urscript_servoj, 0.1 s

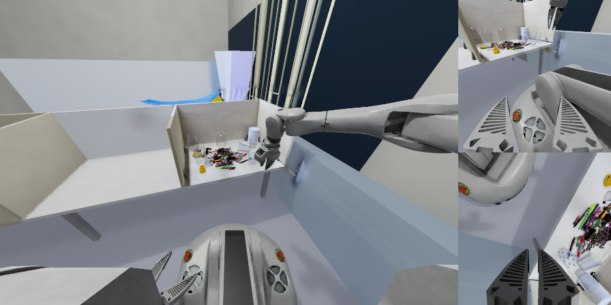R joints 23 -47 -106 -101 -12 -19 68, 474 -184 175, 32 -6 -94, 74 64 21, 23. L joints 150 11 -17 -129 -5 -11 -29, 52 202 51, 74 -42 -53, -50 -87 0, 119. Base. Camera -119 28 657, 84 0 -54, 0 -100 0
servoj([0.4032, -0.8140, -1.8421, -1.7616, -0.2012, -0.3266, 1.1851]) # right
rq_move(207) # right
servoj([2.6189, 0.1869, -0.2959, -2.2514, -0.0823, -0.1987, -0.5078]) # left
rq_move(2) # left
set_base([0.000, 0.000, 0.0000])

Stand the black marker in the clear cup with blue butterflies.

rq_move(208) # right
rq_move(3) # left
set_base([0.009, 0.005, -0.0037])
